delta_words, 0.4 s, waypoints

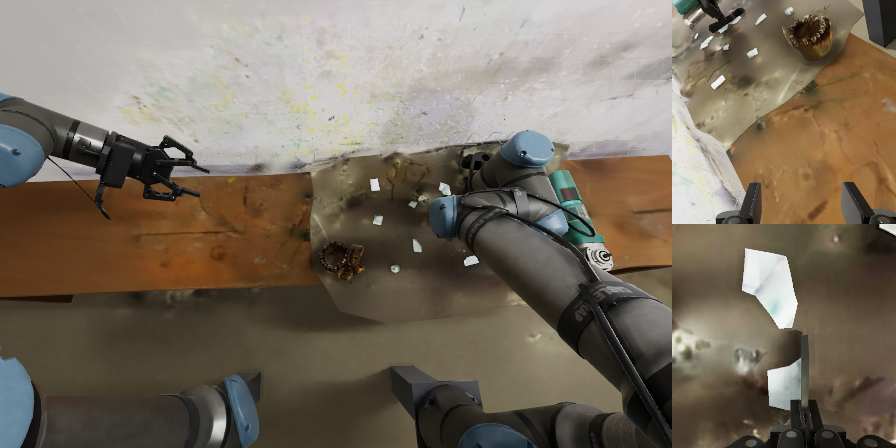R 345 713 276, 0 100 -1, 99 0 -17, 5. L -308 555 293, 73 68 -3, -43 43 -79, 55. Camera 736, 1 95 33, 100 -1 0

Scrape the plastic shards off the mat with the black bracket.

R left 27 up 1 away 5 tipaway 0 close 5 L tipaway 0 open 1
